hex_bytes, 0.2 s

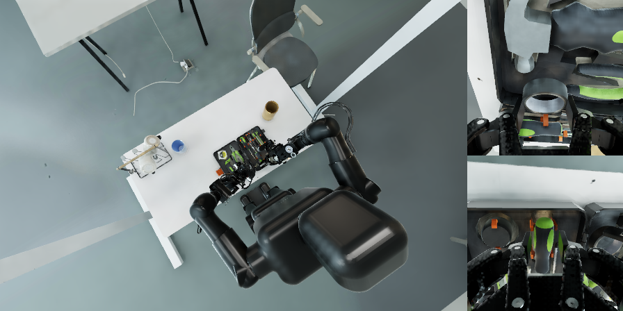R 181 1117 126, -18 98 -2, -80 -16 -58, 36. L 80 1134 90, 38 85 37, -70 0 71, 51. Camera 1180, -1 99 15, 100 1 0

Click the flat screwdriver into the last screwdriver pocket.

7F07FD7D0804809818FFF800800800800800800A46
